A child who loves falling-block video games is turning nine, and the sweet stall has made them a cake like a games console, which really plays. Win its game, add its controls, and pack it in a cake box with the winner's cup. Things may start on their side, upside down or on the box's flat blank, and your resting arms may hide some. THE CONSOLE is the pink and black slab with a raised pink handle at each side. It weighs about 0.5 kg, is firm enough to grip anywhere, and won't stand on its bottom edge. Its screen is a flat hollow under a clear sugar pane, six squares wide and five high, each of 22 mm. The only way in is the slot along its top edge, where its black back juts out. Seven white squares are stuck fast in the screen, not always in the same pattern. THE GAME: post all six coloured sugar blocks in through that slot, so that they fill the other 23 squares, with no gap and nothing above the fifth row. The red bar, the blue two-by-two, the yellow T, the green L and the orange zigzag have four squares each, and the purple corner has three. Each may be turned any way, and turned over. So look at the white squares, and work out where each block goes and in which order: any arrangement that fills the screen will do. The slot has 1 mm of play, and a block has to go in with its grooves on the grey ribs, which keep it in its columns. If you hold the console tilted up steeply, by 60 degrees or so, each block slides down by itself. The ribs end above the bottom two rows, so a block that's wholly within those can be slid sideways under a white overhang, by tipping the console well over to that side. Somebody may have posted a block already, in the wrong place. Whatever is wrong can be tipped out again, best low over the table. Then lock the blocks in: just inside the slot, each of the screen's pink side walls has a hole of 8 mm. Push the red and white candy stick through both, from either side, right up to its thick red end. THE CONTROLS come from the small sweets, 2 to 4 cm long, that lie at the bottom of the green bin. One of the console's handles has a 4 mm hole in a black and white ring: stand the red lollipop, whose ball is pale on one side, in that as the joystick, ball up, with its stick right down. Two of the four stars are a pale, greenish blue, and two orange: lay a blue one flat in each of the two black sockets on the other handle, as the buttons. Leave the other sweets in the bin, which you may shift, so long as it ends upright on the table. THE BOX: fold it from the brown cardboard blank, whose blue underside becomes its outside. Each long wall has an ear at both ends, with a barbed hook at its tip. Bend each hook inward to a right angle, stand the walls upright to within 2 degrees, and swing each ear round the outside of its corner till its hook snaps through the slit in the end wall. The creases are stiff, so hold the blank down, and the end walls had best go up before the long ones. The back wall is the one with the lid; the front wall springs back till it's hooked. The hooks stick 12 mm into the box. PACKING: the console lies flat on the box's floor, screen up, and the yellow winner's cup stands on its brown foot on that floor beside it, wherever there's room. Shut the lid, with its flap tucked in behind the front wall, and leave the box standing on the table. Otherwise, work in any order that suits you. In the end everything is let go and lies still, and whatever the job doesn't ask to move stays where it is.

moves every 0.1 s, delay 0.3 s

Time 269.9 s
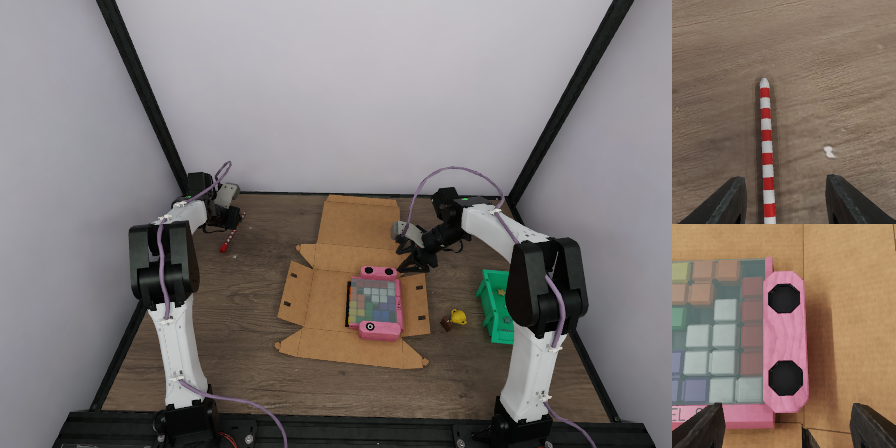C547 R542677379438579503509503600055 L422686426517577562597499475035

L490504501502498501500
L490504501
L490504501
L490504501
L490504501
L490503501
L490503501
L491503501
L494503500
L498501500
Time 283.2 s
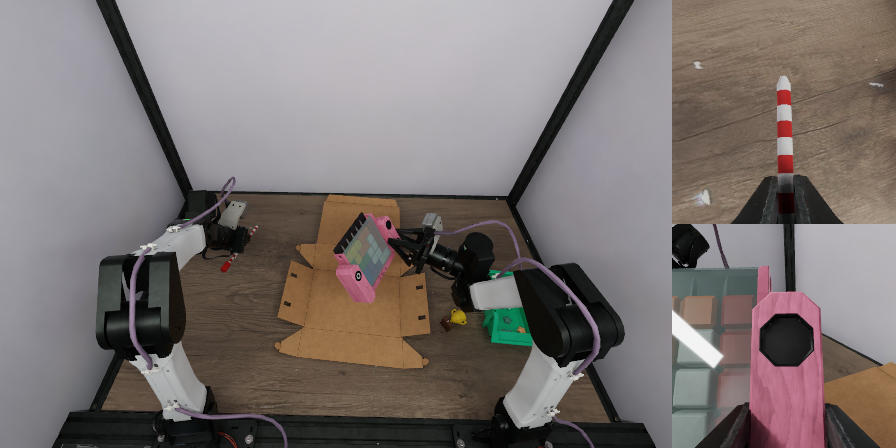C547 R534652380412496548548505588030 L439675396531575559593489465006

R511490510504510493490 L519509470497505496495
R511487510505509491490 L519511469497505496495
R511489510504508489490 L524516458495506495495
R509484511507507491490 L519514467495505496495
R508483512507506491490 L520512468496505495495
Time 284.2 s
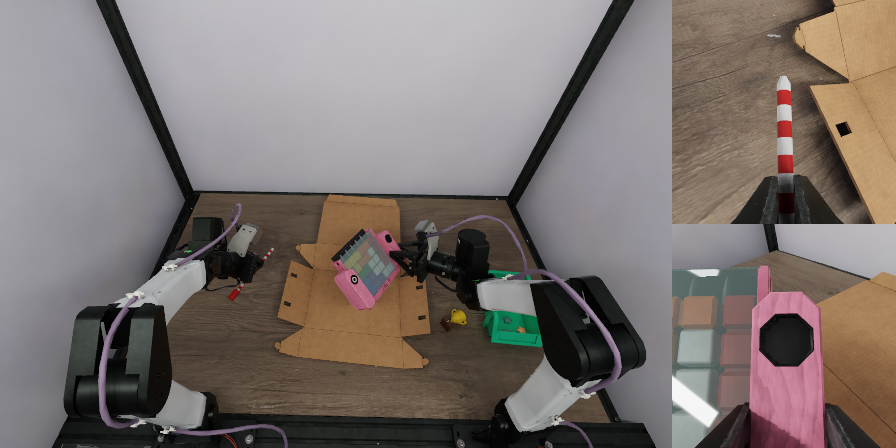C547 R537665379418524552556516581030 L453674373543572554587483453006

R504480512507502489490 L522522453489504494495
R503476513509501492490 L518520461490503495495
R502475513509500491490 L518517462490503495495
R501477512508499491490 L518519461489502495495
R500477513507499489490 L522522453488503495495
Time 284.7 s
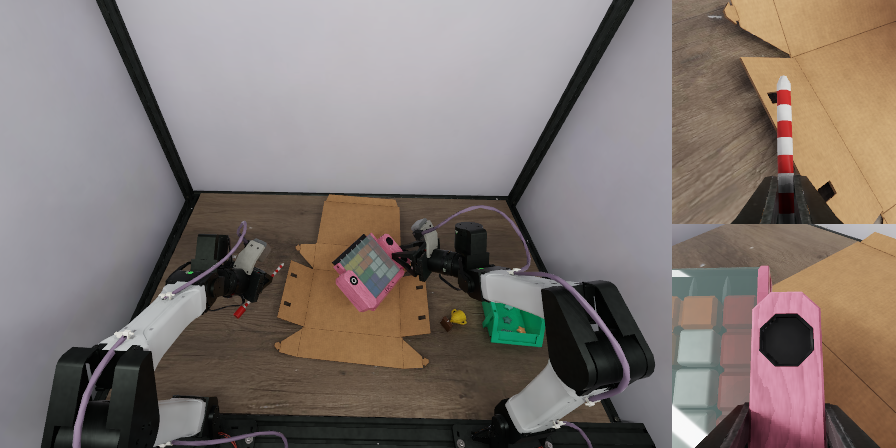C547 R539668380423539551560515579030 L460673360550570551582481446006

R499475512509499492490 L517521461488502496495
R499477512508499492490 L515519462488502496495
R500480511507499491490 L515520462488502496495
R500480512506498490490 L518523456487503496495
R499477514508498493490 L514522463488502497495
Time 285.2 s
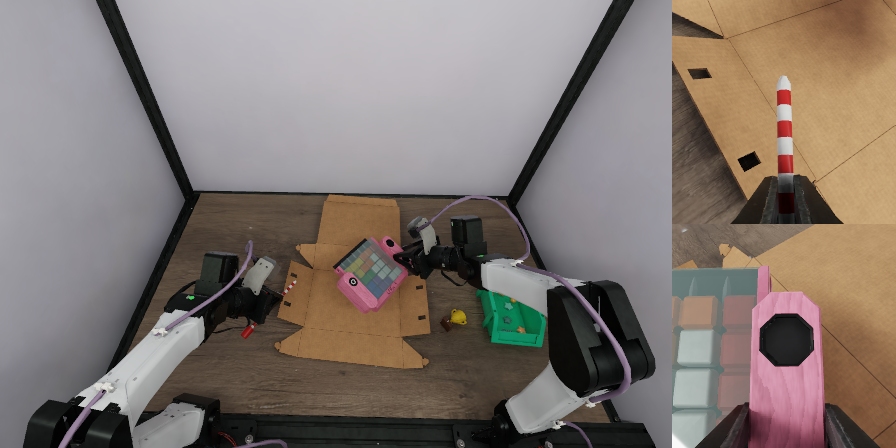C547 R541670380429552548562514577030 L468672348557567548577477440006

R499481514507498492490 L510520469488500498495
R499486514505498491490 L507522474487498499495
R499488513504498490490 L507524474487499500495
R497488514505497493490 L504523479488498501495
R499494514502498491490 L498523488489496502495
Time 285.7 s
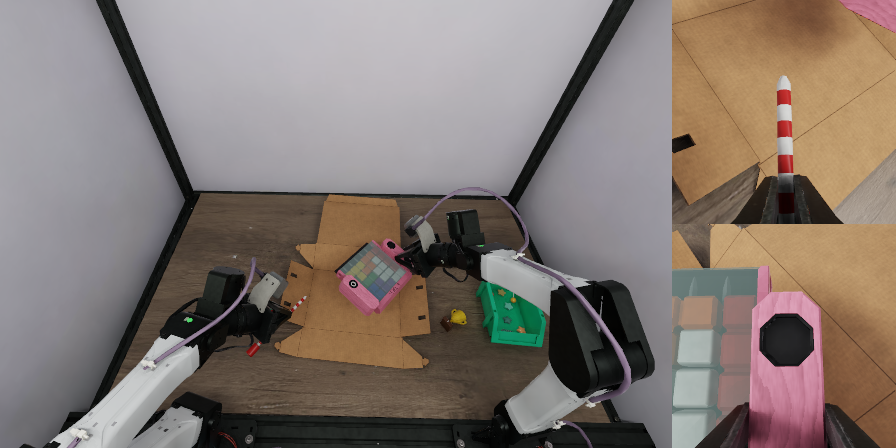C547 R542670379437563545564511576030 L474672337563565543571472436006

R500499514499498488490 L495523493490495503495
R499497514500498490490 L494523495490495503495
R498496514503497492490 L494523495491496504495
R498497512504497495490 L495522495491497504495
R498499512504497496490 L495523495491497504495
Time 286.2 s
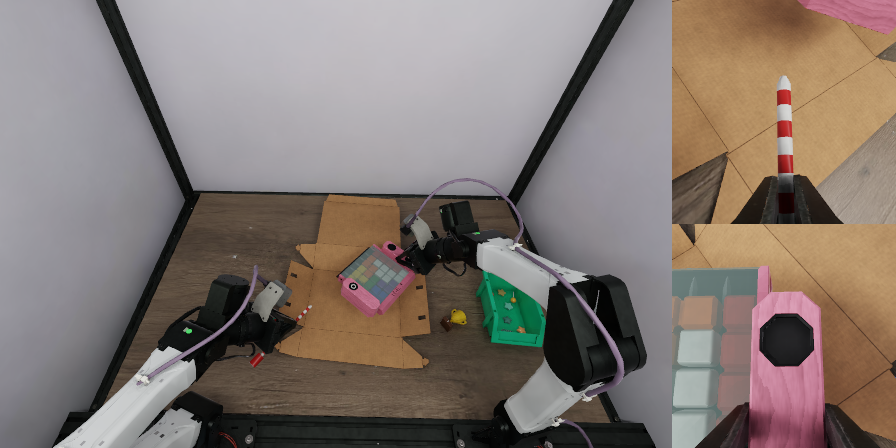C547 R543672379445574540566508575030 L477672332566564540569469435006

R496499514505497497490 L495522496491497503495
R495496516506497498490 L495522496491497503495
R494492516508496499490 L495522496491497503495
R493489517508496500490 L496522495491497503495
R493487517509496501490 L496522495491497503495
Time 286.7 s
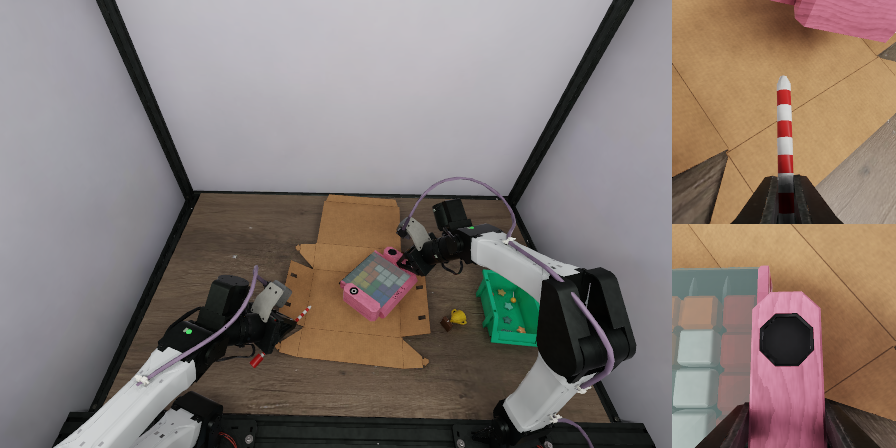C547 R544675378452580535567508574030 L477672332566564540570469435006

R493486517509496502490 L496522495491497503495
R493487516509496502490 L495522496491497503495
R493486516509496502490 L495522496491497504495
R493487516509496502490 L495519497493497503495
R493487516509496502490 L496515498494497503495
